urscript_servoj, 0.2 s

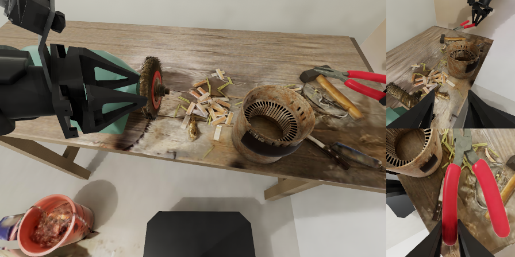R joints -94 85 100 -109 -85 30 63, 445 -362 190, 19 28 -94, 82 -58 -1, 19. L joints 17 -49 -12 139 75 -12 -56, 392 114 269, 37 -85 -37, -92 -39 -2, 45. Torso joints 13. Base. Camera 217 26 458, 50 1 -87, 0 -100 -1
servoj([-1.6407, 1.4858, 1.7516, -1.9034, -1.4836, 0.5321, 1.1041]) # right
rq_move(206) # right
servoj([0.2899, -0.8607, -0.2127, 2.4263, 1.3012, -0.2150, -0.9793]) # left
rq_move(141) # left
set_torso([0.013])
set_base([0.000, 0.000, 0.0000])

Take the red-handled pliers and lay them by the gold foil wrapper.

servoj([-1.6551, 1.3838, 1.7406, -1.9576, -1.5083, 0.5158, 1.1334]) # right
rq_move(255) # right
servoj([0.3694, -0.7436, -0.3468, 2.4405, 1.1917, -0.1198, -1.0565]) # left
set_base([0.000, 0.000, -0.0006])
